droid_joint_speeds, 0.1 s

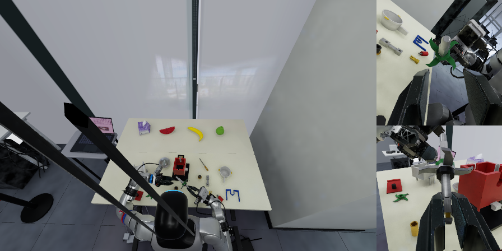R joints 11 -22 1 -36 25 8 49, 208 -45 139, 50 86 6, 86 -51 3, 10. L joints -39 61 -15 -4 -75 55 -63, 235 54 175, -8 -99 -9, -77 0 63, 35. Camera -76 -66 1005, 67 3 -74, 1 -100 -3

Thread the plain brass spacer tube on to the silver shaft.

[0.00, 0.00, 0.00, 0.00, 0.00, 0.00, 0.00, 1.00, 0.48, 0.30, 0.25, -0.48, 0.11, -0.28, 0.37, 0.57]
